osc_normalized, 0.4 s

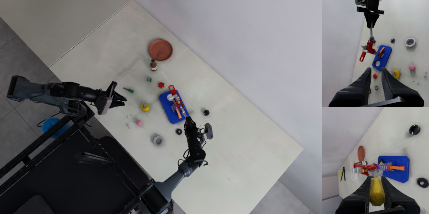R 372 -168 207, 52 65 -55, -18 -55 -82, 18. L 190 88 324, 58 -57 -58, -76 -14 -63, 20. Camera 105 -255 1337, 18 20 -96, 73 -68 0

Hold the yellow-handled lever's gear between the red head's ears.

[0.014, 0.033, -0.004, 0.000, 0.000, 0.000, 1.00, 0.000, 0.000, 0.000, 0.000, 0.000, 0.000, 0.58]
